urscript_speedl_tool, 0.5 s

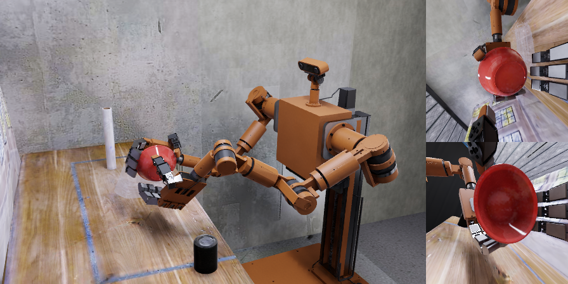R -189 657 1621, 49 3 -87, 76 -50 41, 87, tips -125 -30 148, -202 -145 115, -178 -174 112, -145 -196 106. L -208 660 1546, -36 -61 70, 2 75 66, 113, tips -130 43 141, -206 169 112, -180 199 111, -152 224 99. Base. Camera 899, 0 34 94, 100 0 0

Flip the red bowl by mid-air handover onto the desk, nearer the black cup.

speedl(in_tool([0.000, 0.000, 0.000, 0.00, 0.00, 0.00]), a=5) # right
rq_move(64) # right
set_thumb([0.000, 0.000, 0.000]) # right
set_index([0.000, 0.000, 0.000]) # right
set_middle([0.000, 0.000, 0.000]) # right
set_ring([0.000, 0.000, 0.000]) # right
speedl(in_tool([-0.003, 0.015, 0.027, 0.01, -0.02, 0.01]), a=5) # left
rq_move(19) # left
set_thumb([0.000, 0.000, 0.000]) # left
set_index([0.000, 0.000, 0.000]) # left
set_middle([0.000, 0.000, 0.000]) # left
set_ring([0.000, 0.000, 0.000]) # left
set_base([0.000, 0.000, 0.000])
